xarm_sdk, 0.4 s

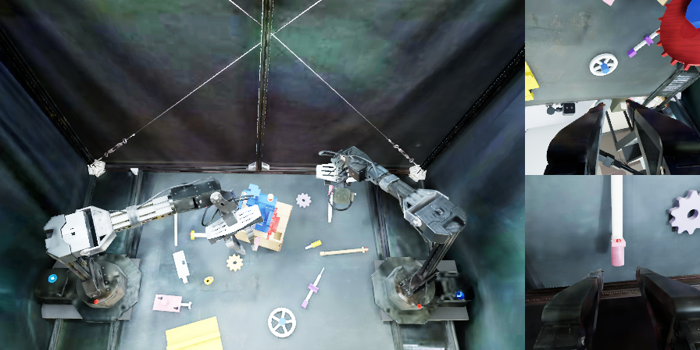R 343 -261 81, 1 -1 -100, 7 100 -1, 32. L 68 30 233, -35 -38 -85, 36 -90 25, 20. Camera -214 21 1231, 45 -3 -89, 0 -100 3
right.set_servo_cartesian([342.6, -260.6, 80.9, -179.3, 0.9, 175.8])
right.set_gripper_position(453)
left.set_servo_cartesian([68.5, 29.9, 233.1, 163.6, 27.1, 14.5])
left.set_gripper_position(280)

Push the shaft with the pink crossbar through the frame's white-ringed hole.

right.set_servo_cartesian([341.7, -261.5, 65.5, -179.3, 0.9, 175.7])
right.set_gripper_position(470)
left.set_servo_cartesian([68.4, 29.9, 233.0, 163.6, 27.1, 14.4])
left.set_gripper_position(285)
